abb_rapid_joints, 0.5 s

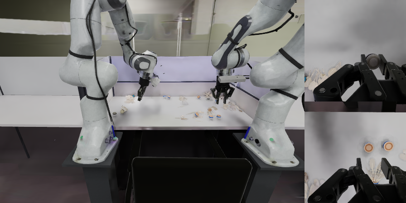R joints 4 -27 24 -172 15 142 11, 261 -290 113, -6 -7 -100, -2 100 -6, 40. L joints -16 10 -9 -142 30 145 -129, 422 234 69, 7 26 -96, -97 22 -1, 27. Camera -612 118 483, 92 2 -39, 2 -100 0
T_ROB_R: MoveAbsJ [3.8,-26.7,24.2,-172.4,15.1,142.1,10.8], vmax, fine, tool0;
T_ROB_R: g_MoveTo 40.1;
T_ROB_L: MoveAbsJ [-16.4,9.9,-9.2,-142.0,30.0,144.6,-129.5], vmax, fine, tool0;
T_ROB_L: g_MoveTo 26.7;

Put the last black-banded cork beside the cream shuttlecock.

T_ROB_R: MoveAbsJ [3.9,-25.0,23.3,-171.3,15.5,141.4,9.1], vmax, fine, tool0;
T_ROB_R: g_MoveTo 39.7;
T_ROB_L: MoveAbsJ [-14.4,-3.7,-8.7,-156.5,22.4,144.9,-131.7], vmax, fine, tool0;
T_ROB_L: g_MoveTo 0.0;
